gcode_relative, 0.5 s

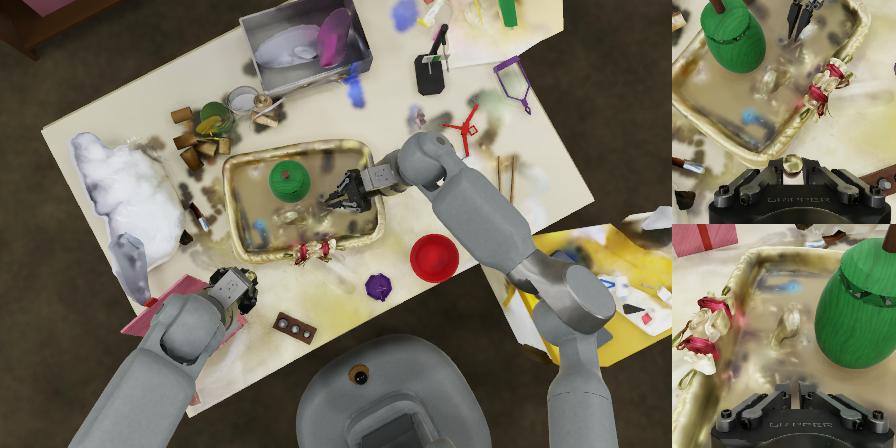R 583 -148 38, 12 64 -76, 98 -18 0, 8. L 518 54 170, 14 -26 -96, -95 -31 -5, 18. Camera 469 -108 1263, 5 -3 -100, -47 -88 0

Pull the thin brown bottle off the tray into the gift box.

T1 G91 G1 X0.0 Y0.0 Z0.0 A0.0 B0.0 C0.0 S8.6
T2 G91 G1 X-13.1 Y59.3 Z-13.2 A9.0 B1.4 C-10.0 S0.0
